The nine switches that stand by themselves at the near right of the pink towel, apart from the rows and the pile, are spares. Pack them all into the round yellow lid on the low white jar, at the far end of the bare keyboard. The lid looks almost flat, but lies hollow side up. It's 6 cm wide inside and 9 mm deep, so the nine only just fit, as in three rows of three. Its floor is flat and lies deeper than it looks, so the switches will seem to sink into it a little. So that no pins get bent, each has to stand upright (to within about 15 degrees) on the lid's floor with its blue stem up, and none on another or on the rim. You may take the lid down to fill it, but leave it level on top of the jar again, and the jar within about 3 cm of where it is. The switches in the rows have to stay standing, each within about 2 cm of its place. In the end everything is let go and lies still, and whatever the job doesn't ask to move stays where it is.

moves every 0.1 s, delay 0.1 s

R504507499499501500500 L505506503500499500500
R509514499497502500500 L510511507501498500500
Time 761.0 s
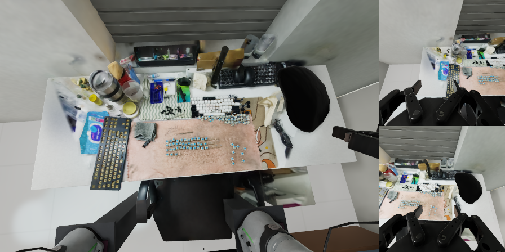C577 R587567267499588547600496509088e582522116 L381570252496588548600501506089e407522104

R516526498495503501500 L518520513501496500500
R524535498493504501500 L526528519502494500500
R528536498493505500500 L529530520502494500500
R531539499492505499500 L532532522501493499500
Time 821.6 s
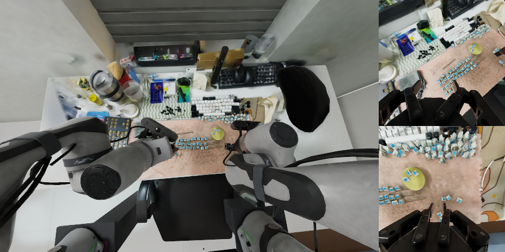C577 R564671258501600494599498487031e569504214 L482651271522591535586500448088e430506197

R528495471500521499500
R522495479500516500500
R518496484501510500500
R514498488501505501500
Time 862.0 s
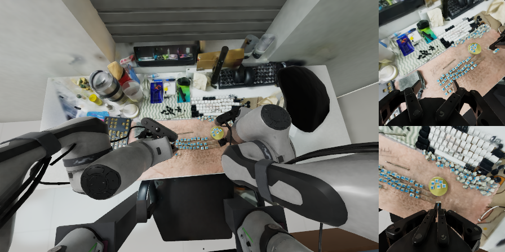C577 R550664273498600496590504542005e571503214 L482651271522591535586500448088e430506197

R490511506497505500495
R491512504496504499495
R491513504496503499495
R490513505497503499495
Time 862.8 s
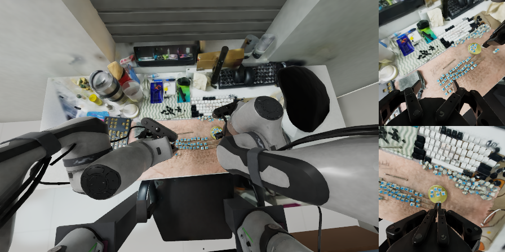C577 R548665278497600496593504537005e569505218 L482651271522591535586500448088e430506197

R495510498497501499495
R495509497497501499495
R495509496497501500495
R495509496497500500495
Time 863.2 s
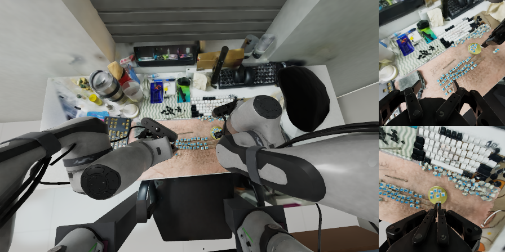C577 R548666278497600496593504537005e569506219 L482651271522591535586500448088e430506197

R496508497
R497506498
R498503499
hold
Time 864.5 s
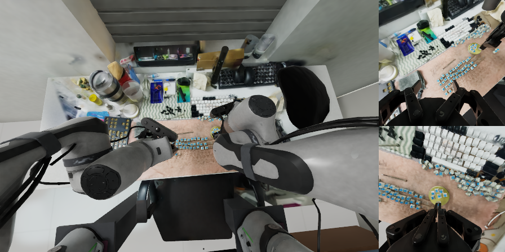C577 R546668277497600494593505536005e568507221 L482651271522591535586500448088e430506197

hold
hold
hold
hold
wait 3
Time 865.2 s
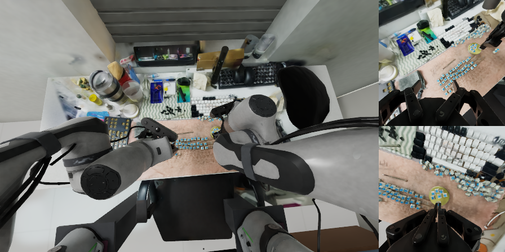C577 R546668277497600494593505537005e568507220 L482651271522591535586500448088e430506197

hold
R500502498
R499503498
R499505499
R499506500
R499509501
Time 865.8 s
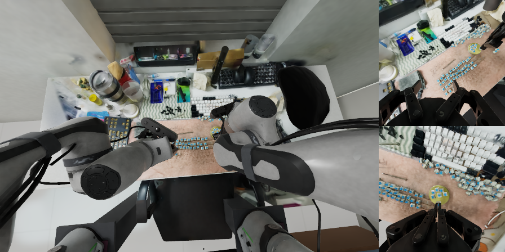C577 R547668276497600493593505537005e568507220 L482651271522591535586500448088e430506197

R498512502
R498515502
R498517503
R498516504
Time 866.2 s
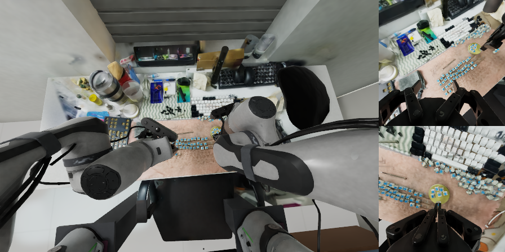C577 R547669275498600492593505537005e568507221 L482651271522591535586500448088e430506197

R497515506
R497513507
R497511508
R494509507
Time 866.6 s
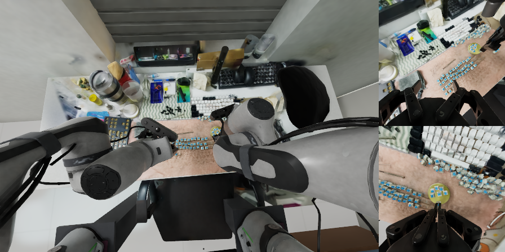C577 R547671275498600492593505537005e568508222 L482651271522591535586500448088e430506197

R492508507
R490508506
R489508505
R488508505
R487508505
R488508505
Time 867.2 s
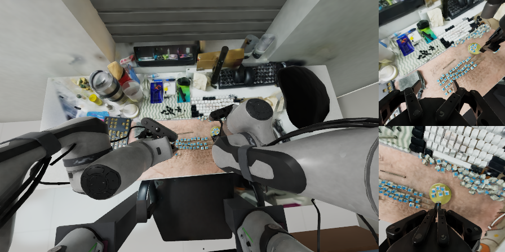C577 R546671274498600492592505538005e567508222 L482651271522591535586500448088e430506197

R488508505
R489509505
R491509506502502500495
R492509506502503500495
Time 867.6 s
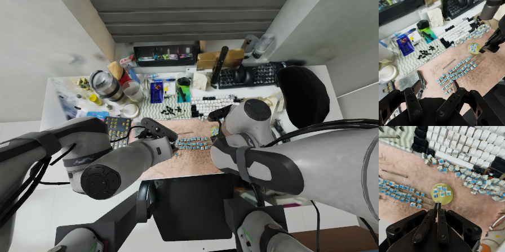C577 R545671274498600492592505538005e567508222 L482651271522591535586500448088e430506197

R492509506502503500495
R493509506502503500495
R493509506502503500495
R494509506
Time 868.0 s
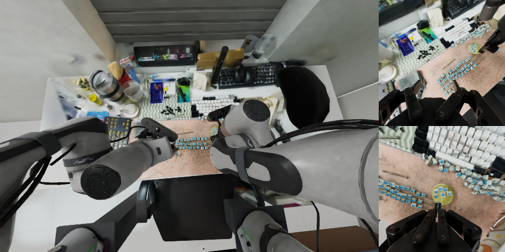C577 R544671274498600493593505537005e566508222 L482651271522591535586500448088e430506197

R496507505
R497507504
R498507502
R499506502
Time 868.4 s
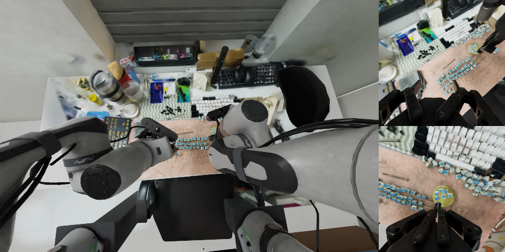C577 R543672275498600494593505536005e566509223 L482651271522591535586500448088e430506197

R499503502
hold
hold
hold
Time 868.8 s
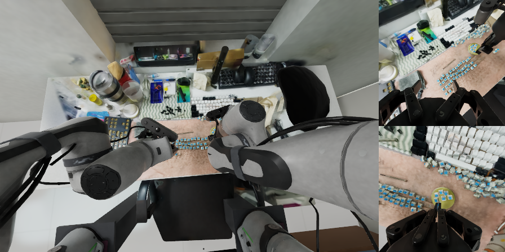C577 R543673275497600494593505536005e565510224 L482651271522591535586500448088e430506197

hold
hold
R501497500500499500514
R501496500500499500514
R501490499500499500513
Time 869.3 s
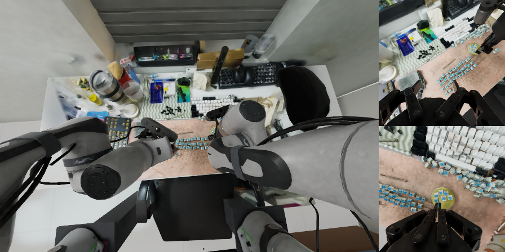C577 R543673276497600494593505536016e565510224 L482651271522591535586500448088e430506197

R501485499
R501481499
R501477498
R512480492500495499500
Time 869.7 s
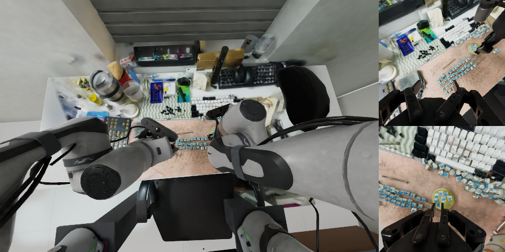C577 R542672277497600495593505536019e566509223 L482651271522591535586500448088e430506197

R523484485500492499500
R537489478500486499500
R547492474501481499500
R542492479502483500500
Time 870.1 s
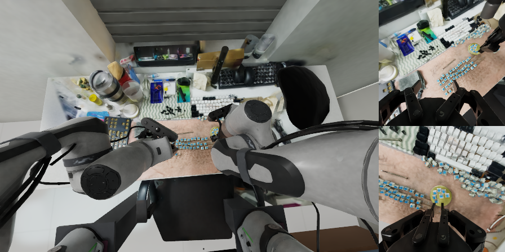C577 R548671274498600495590504544019e568508221 L482651271522591535586500448088e430506197

R543492478502481500495
R541492479503480500495
R536492481503482500500
R534492482503484500500
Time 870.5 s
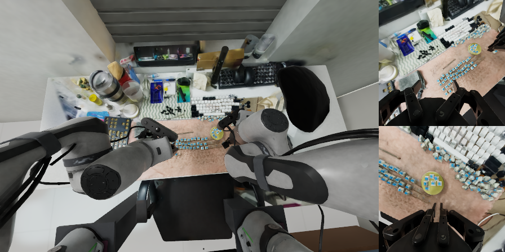C577 R559671269499600496581503558014e572506220 L482651271522591535586500448088e430506197

R530492483503485500500
R527492485502486500500
R524491487502488500500
R520491489502489500500
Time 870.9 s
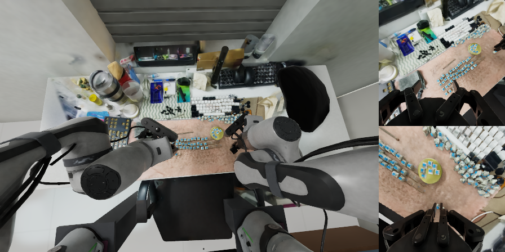C577 R566672266500600498574502567014e575506220 L482651271522591535586500448088e430506197

R516491491502492500500
R513494492502493500500
R511496492502495500500
R510499493501495500500
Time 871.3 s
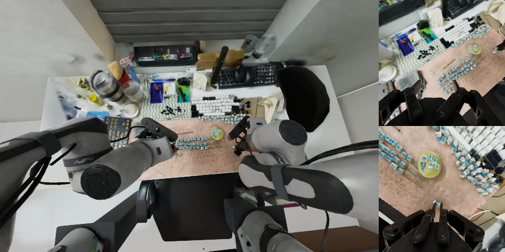C577 R569672265500600499571501571014e577506220 L482651271522591535586500448088e430506197

R510501493501496500500
R509502494501496500500
R508502495501496500500
R507501495500496500500
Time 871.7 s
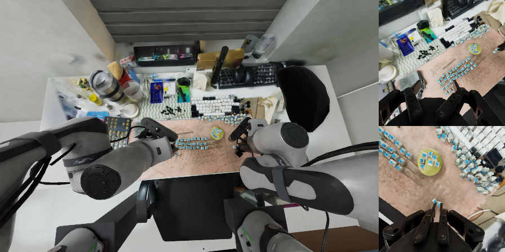C577 R570673264500600500570500572014e577506220 L482651271522591535586500448088e430506197

R506499496500497500500
R505498497
R505498497
R505498497
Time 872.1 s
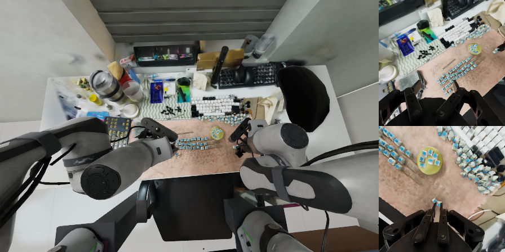C577 R571673264500600499569500572014e577506221 L482651271522591535586500448088e430506197

R505498497
R504498497
R502497498
R501497499
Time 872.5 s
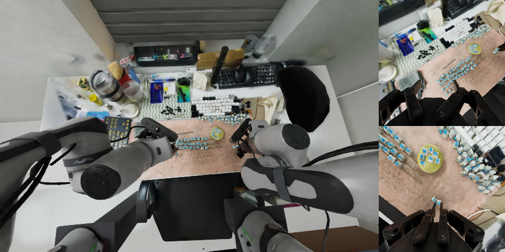C577 R572673263500600499568500573014e578506221 L482651271522591535586500448088e430506197

R500497500
R499497500
R499497500
R499498500
hold
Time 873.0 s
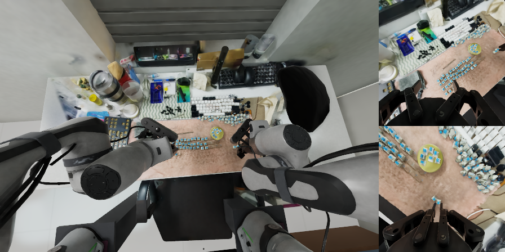C577 R572673263500600500568500574014e578506220 L482651271522591535586500448088e430506197

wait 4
R499502499
R499504499
R499506499
R499507500
R499508500
R499508501
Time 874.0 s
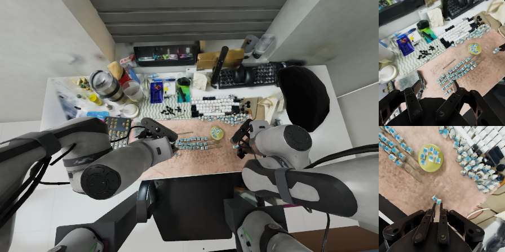C577 R572673262500600499568500574014e578506220 L482651271522591535586500448088e430506197

R499508501
R499508501
R499507502
R499507502
R499506502
R499505503
R499503503
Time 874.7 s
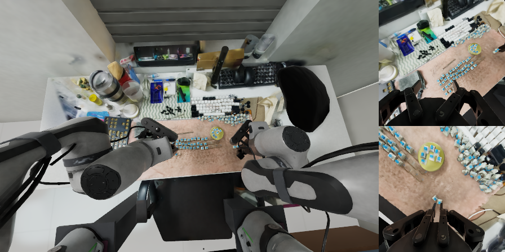C577 R572674262500600499568500574014e578507221 L482651271522591535586500448088e430506197

R500501503
R501500502
hold
hold
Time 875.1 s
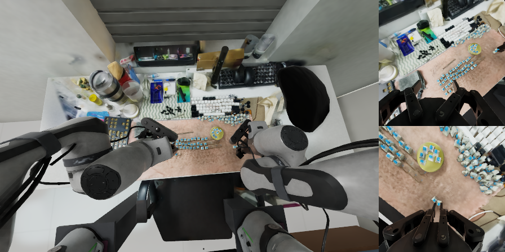C577 R572675263500600500567500574014e577507222 L482651271522591535586500448088e430506197

hold
hold
hold
R499499500500500500486
R499499499500500500486
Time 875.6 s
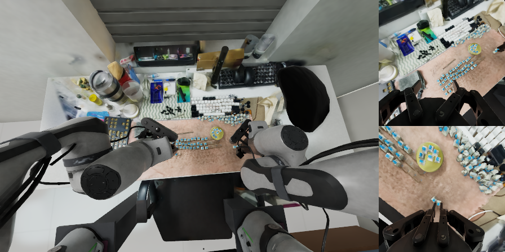C577 R572675263500600500568500574011e577507222 L482651271522591535586500448088e430506197

R500499500500500500489
R500499499
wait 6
R500492499
R500484499
R494477502500502500497
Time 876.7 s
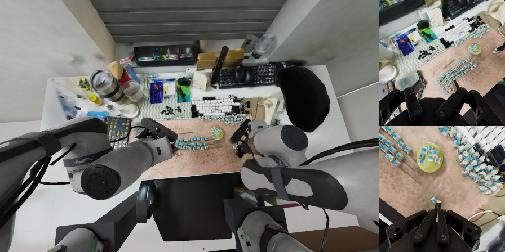C577 R572674264500600500568500574004e577506221 L482651271522591535586500448088e430506197

R489472504500503500497
R476476510499506500497
R466482514499508500497
R460489518499508500497
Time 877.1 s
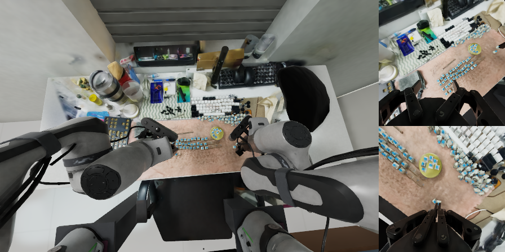C577 R567668267501600501571499571004e576504216 L482651271522591535586500448088e430506197

R459494519499508501497
R463497518498508501497
R470499516498507501497
R476502513497506500497
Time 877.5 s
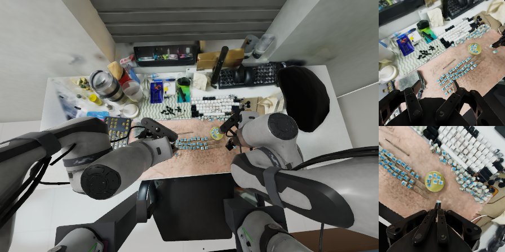C577 R557665272500600502575499566004e573503215 L482651271522591535586500448088e430506197

R480504511497505500497
R483505508497504500497
R486507507497504500497
R488508506498503500497
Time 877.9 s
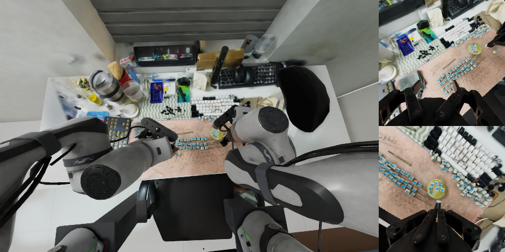C577 R552665275500600502578499563004e571504216 L482651271522591535586500448088e430506197

R489509505498503500497
R489510505498502500497
R490510506498502500497
R492509505
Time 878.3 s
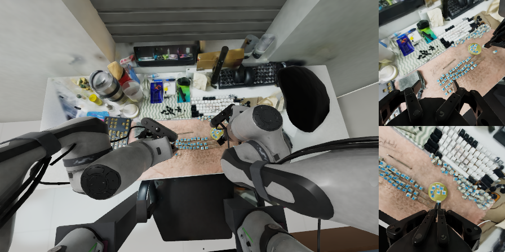C577 R549666276501600501579499562004e569505217 L482651271522591535586500448088e430506197

R494507504
R496506503
R497505502
R498505502
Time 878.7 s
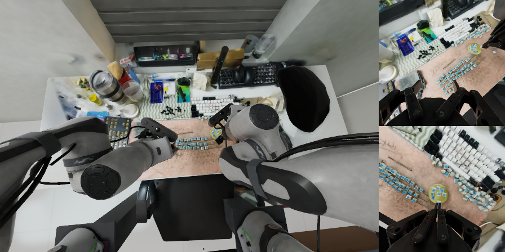C577 R548667277501600501579499561004e569506218 L482651271522591535586500448088e430506197

R498505501
R498505501
R498503501
R499502500
hold
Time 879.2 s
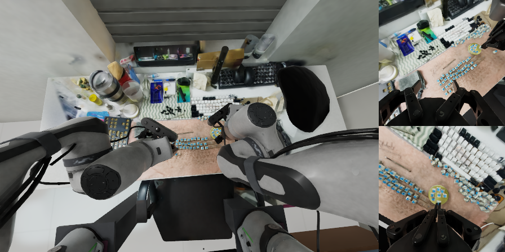C577 R548668277501600500580500560004e568506219 L482651271522591535586500448088e430506197

hold
hold
hold
R501502499
R501505499
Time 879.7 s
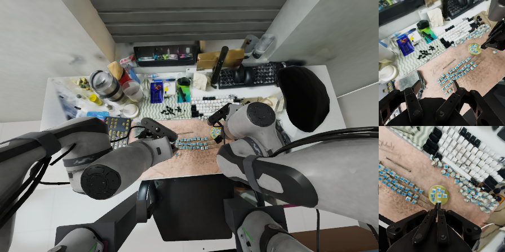C577 R548668277501600500580500561004e568507220 L482651271522591535586500448088e430506197

R500508499
R500511499
R499511501
R499511502
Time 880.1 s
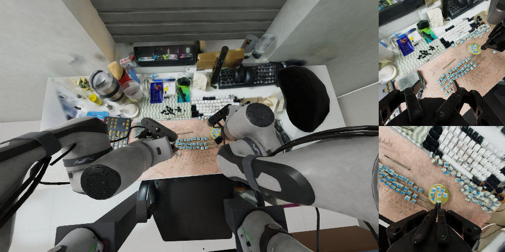C577 R548670276501600498579500561004e567508221 L482651271522591535586500448088e430506197

R498510504
R498508504
R498506504
R498504504
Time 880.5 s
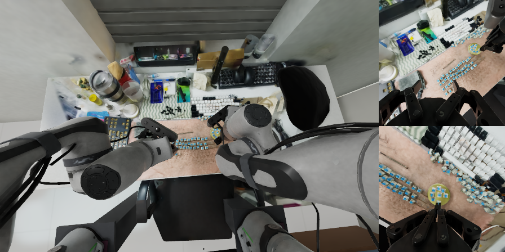C577 R548672275501600498579500561004e567509223 L482651271522591535586500448088e430506197

R500502506
R501500508
R502500509
R503501508
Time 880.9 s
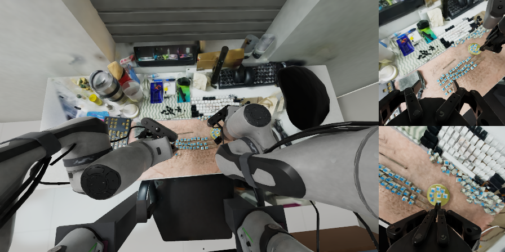C577 R549672276501600498579500561004e567509223 L482651271522591535586500448088e430506197

R504501507
R505502507
R505502506
R505502506
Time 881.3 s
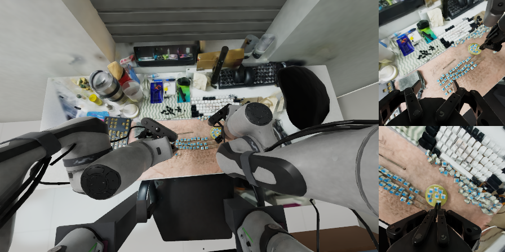C577 R550672277501600498579500561004e567509223 L482651271522591535586500448088e430506197

R503502505
R502503504
R501503504
R501502503
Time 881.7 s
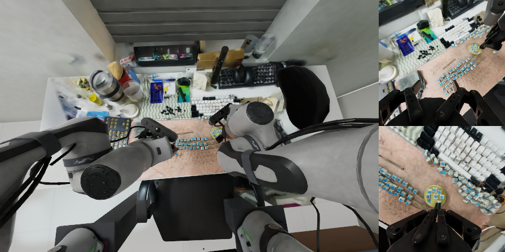C577 R550673278501600498579500561003e567509224 L482651271522591535586500448088e430506197

R501502504
R501502503
R500502503
R500501502
hold
R498500500
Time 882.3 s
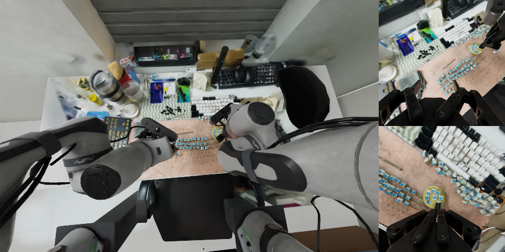C577 R551673279501600500580500561003e568510225 L482651271522591535586500448088e430506197

R498499499
hold
hold
hold
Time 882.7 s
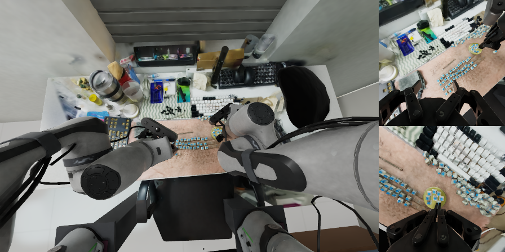C577 R550673279500600500579500561003e568510225 L482651271522591535586500448088e430506197

hold
hold
R500497499500500500515
R500495499500500500515
R500490499500500500515
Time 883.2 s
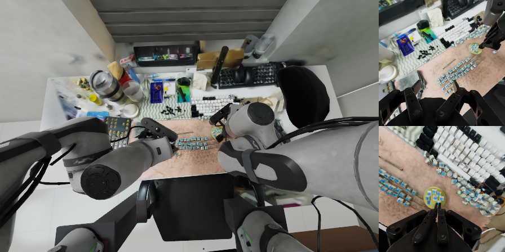C577 R550673279500600500579500561015e568510225 L482651271522591535586500448088e430506197

R500484499
R500480499
R501478498
R507482489498506500500
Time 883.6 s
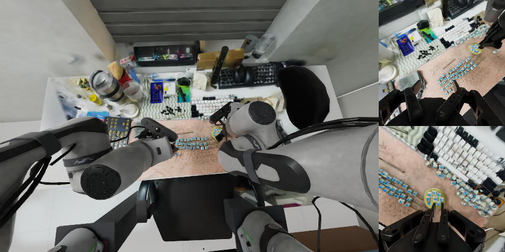C577 R550670280500600501579499561019e569509223 L482651271522591535586500448088e430506197

R513488482498511500500
R518493475498518500500
R519495472498523500500
R519496473499526500511
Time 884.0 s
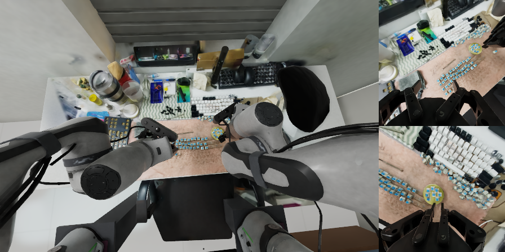C577 R554669276500600500586500551019e570507221 L482651271522591535586500448088e430506197

R519495475500527500511
R519495476500528500509
R519495477500528500500
R518496477501528500500
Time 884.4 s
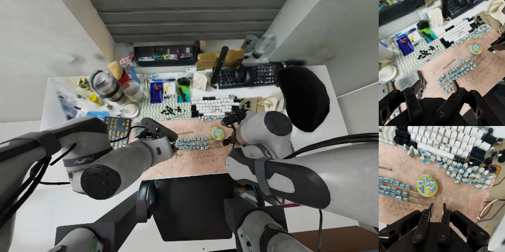C577 R560670270500600499596501528030e571506219 L482651271522591535586500448088e430506197

R518496478501527500500
R513495483501520500500
R511497486501516500500
R509499489501513500500
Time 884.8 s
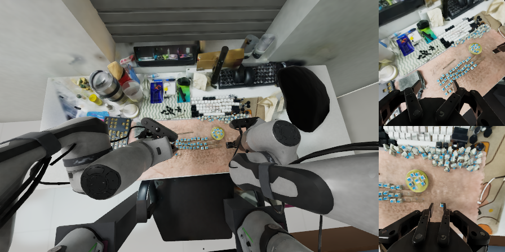C577 R564671265500600499600500509031e572505218 L482651271522591535586500448088e430506197

R509501489500511500500
R507501491500509500500
R504503494500507500500
R501505496500505500500
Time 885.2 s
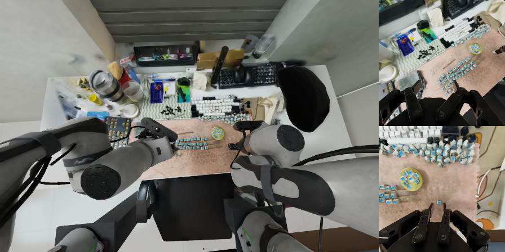C577 R567672263500600500600500502031e572505218 L482651271522591535586500448088e430506197

R499507497500504500500
R499509498500504500500
R500510498500504500500
R500509498500504500500
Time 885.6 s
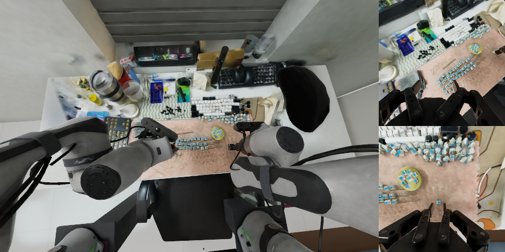C577 R566673262500600500600500502031e572506219 L482651271522591535586500448088e430506197

R500506499500504500500
R500504500500504500500
R499502501500504500500
R499502501499503500500
